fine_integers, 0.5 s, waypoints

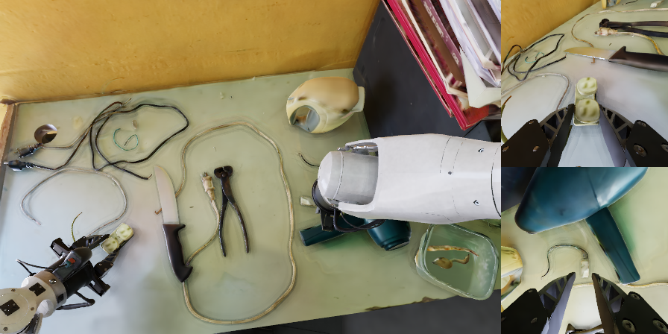R 370 -152 77, 21 1 -98, -97 9 -21, 29. L 235 311 17, 66 -30 -69, -58 -79 -21, 33. Camera 112 -20 799, 40 4 -91, 9 -100 0
37024,-15240,7737,-19987,21931,-1975,2910,23538,31113,1670,26571,-10074,12163,3325

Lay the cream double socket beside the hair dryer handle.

37020,-15224,7739,-19976,21934,-1977,2984,23565,31178,2819,26571,-10074,12163,0
